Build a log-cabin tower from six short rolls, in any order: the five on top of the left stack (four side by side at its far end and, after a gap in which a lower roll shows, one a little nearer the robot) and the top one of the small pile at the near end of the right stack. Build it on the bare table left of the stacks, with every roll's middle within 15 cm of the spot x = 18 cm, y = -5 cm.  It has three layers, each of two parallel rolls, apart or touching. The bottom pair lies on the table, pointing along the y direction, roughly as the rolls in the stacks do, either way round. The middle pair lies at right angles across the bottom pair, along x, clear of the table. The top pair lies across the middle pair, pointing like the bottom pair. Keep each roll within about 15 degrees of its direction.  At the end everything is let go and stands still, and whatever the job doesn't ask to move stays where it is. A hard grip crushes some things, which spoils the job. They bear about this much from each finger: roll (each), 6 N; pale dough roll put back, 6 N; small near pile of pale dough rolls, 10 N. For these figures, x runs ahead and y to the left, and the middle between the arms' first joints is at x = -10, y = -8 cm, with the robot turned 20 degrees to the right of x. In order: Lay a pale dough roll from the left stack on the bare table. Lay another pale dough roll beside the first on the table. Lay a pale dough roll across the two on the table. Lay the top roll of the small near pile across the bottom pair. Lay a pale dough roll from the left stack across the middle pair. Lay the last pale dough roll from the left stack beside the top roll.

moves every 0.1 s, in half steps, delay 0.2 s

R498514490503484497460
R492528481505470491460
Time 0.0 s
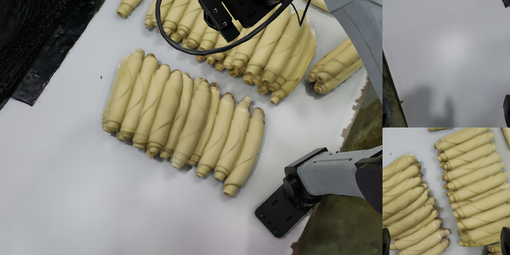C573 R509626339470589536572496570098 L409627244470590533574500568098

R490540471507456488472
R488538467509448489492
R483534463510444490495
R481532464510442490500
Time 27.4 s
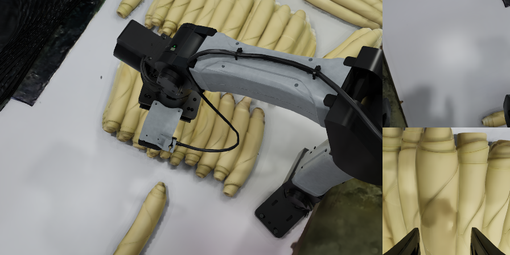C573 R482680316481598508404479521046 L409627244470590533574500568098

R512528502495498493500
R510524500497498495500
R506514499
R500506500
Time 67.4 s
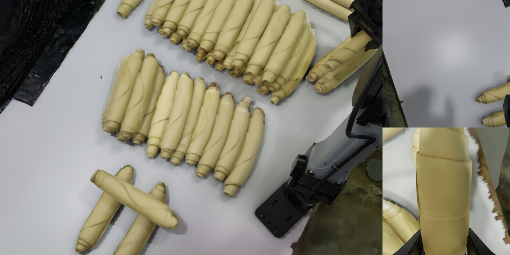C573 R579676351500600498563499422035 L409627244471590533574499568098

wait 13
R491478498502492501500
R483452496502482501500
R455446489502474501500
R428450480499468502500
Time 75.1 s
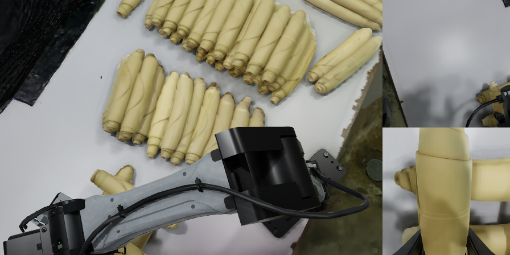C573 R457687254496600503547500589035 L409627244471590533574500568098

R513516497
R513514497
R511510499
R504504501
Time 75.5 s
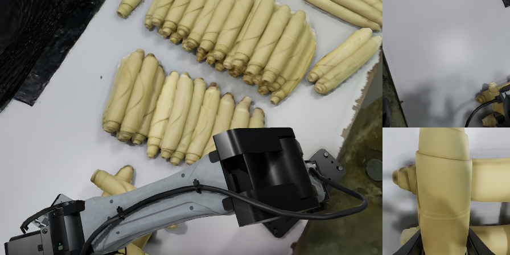C573 R457688254497600503545499589035 L409627244471590533574500568098

hold
hold
hold
R500498500500502500510
R500498500500502500510
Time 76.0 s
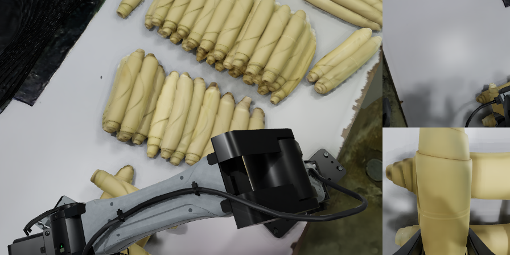C573 R458689254498600504545498589035 L409627244471590533574500568098

R500498500499502502506
hold
hold
hold
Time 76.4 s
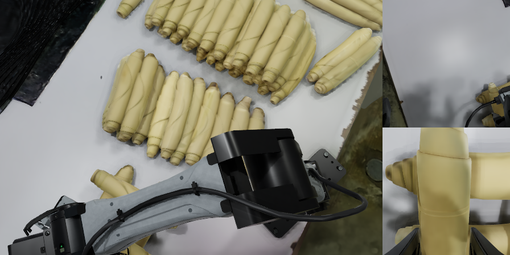C573 R458689254498600504545498589044 L409627244471590533574500568098

R500474500
R503450500
R501432514503484503500
R499420530506470505500
R500426554509456505500
R499436571511448506500
R496448584513446506490
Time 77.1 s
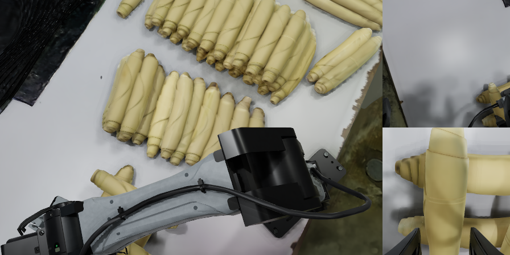C573 R458683255498600505537496593044 L409627244471590533574500568098

R495458586513442506490
R497466583513440506494
R500470582512438504500
R498474581512438504500
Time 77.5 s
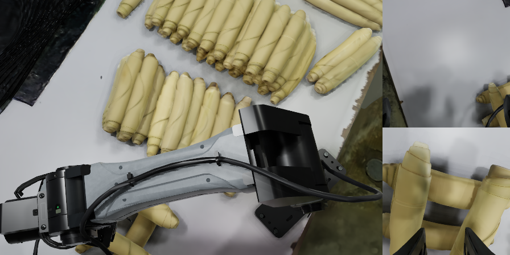C573 R457678267494599509515492598035 L409627244471590533574500568098

R495472579512436507500
R494474577511436509500
R495472576511436509500
R497472577512436510500
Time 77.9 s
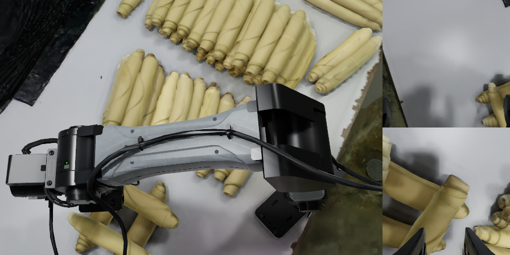C573 R458676280492599513488486598035 L409627244471590533574500568098

R497472577512436510500
R501474575512436510500
R501474575512436510500
R506476572511434509500
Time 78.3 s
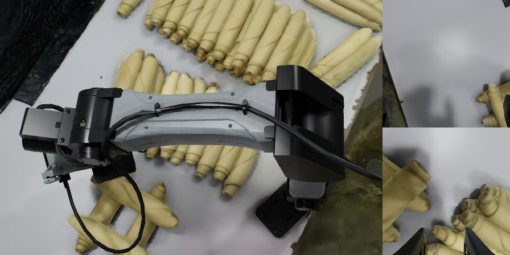C573 R459675293487598515462481591035 L409627244471590533574500568098

R509476569510434510500
R515478564510434510500
R520480558507434511500
R524482553507432511500
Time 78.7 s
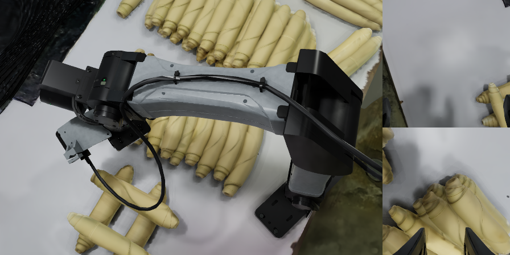C573 R461674307482597518440475576035 L409627244471590533574500568098

R524484550508432512500
R513484529504448511500
R510490523504452511500
R506494521503454513500
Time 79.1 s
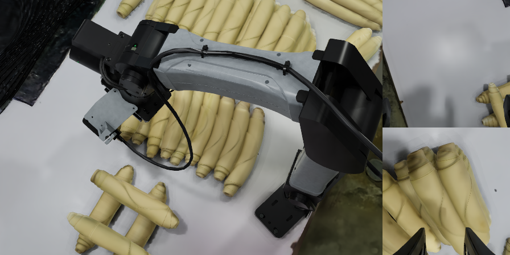C573 R468674318478596517422472556035 L409627244471590533574500568098

R511498522503456513500
R507492516501468511500
R497494507503470513500
R493498499500472513500
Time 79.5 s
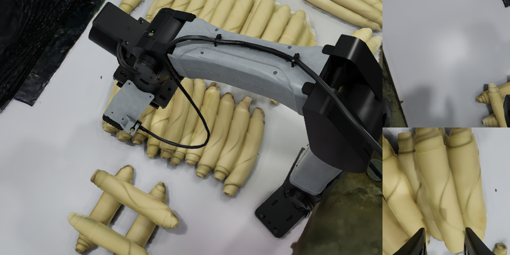C573 R471676323475596514413471540035 L409627244471590533574500568098

R494502498500476513500
R494502498498478512500
R494500501501480511500
R493500499501482511500
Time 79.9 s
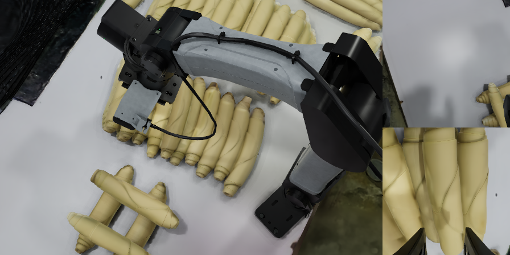C573 R472678324472595513409470530035 L409627244471590533574500568098

R496502499500482510500
R494496498498486512500
R493492499497490510500
R493488497497494510500
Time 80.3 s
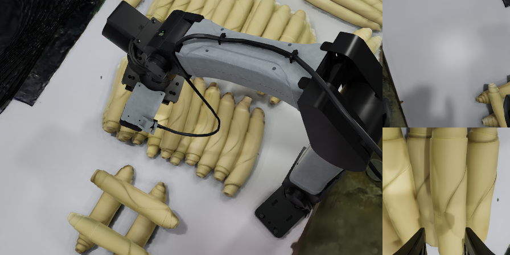C573 R472680325471595512408469522035 L409627244471590533574500568098

R492488494495494509500
R494488495495496509500
R495488493497496507500
R495488496497498507500
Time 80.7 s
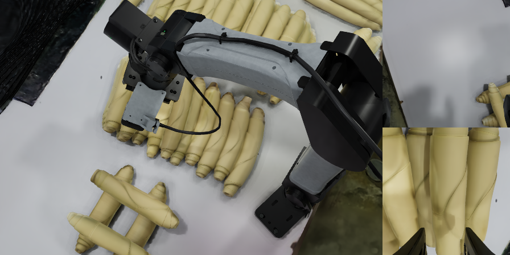C573 R472681325469594512408468520035 L409627244471590533574500568098

R497490495
R500494497
hold
hold
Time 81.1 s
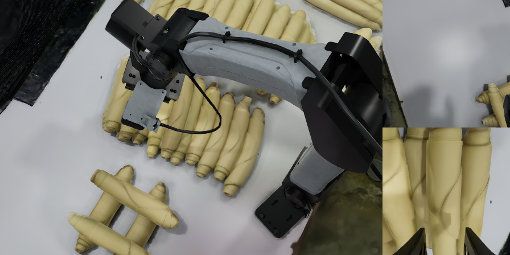C573 R471679325466594510408465519035 L409627244471590533574500568098

hold
hold
R499510502
R496518502
R495522503
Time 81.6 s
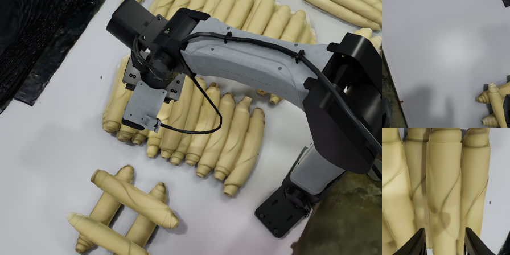C573 R471679324466593509409465519035 L409627244471590533574500568098

R495522503
R492524504
R493528502
R493532502
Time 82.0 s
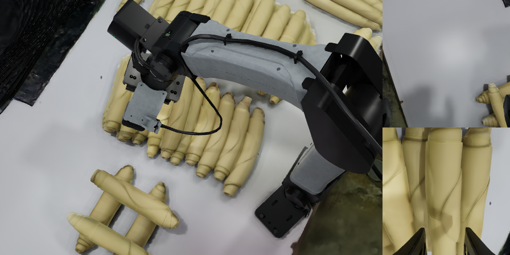C573 R470680325465593510409463519035 L409627244471590533574500568098

R494534501498500493500
R494528501498500493500
R497522500499500494500
R499518502
